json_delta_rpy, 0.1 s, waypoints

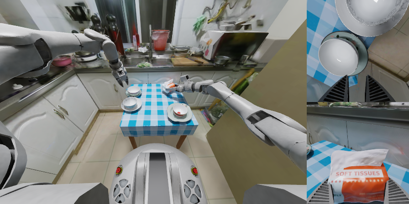R 760 -144 77, 69 56 -46, 63 -78 0, 108. L 707 280 135, 35 2 -93, -51 84 -18, 35. Base. Head 0 42. Camera 41 25 535, 74 0 -67, 0 -100 1

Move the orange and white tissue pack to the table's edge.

{"right": {"position": {"x": -17.9, "y": -22.8, "z": -2.3}, "rotation": {"roll": -0.4, "pitch": 0.8, "yaw": 0.6}, "grip": 0.85}, "left": {"position": {"x": -0.3, "y": 0.2, "z": -0.5}, "rotation": {"roll": 0.4, "pitch": 0.0, "yaw": 0.3}, "grip": 0.30}, "base": {"forward": -0.3, "left": -0.2, "turn_left": 0.0}, "head": {"pan": 0.1, "tilt": -0.1}}
